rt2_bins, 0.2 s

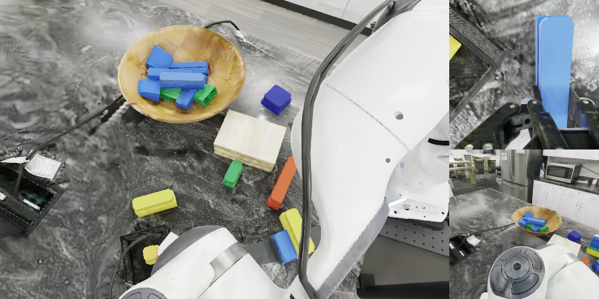R 452 478 24, 0 0 -100, -97 24 0, 31. Camera 385 428 697, 13 -43 -89, -95 -31 1

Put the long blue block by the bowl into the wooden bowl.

0 128 128 149 128 128 128 254
